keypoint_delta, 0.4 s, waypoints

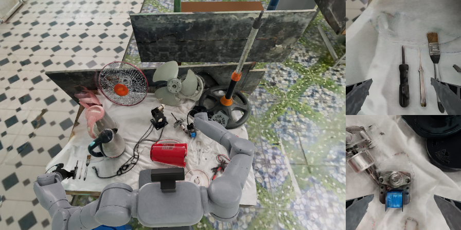R 142 1230 640, -3 95 30, 99 -1 13, 77. L -699 1244 339, -8 85 52, 100 7 4, 78. Camera 1329, -2 85 52, 100 2 0

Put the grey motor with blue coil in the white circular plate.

R480568508496500501505501499 L500500500505500500496500500
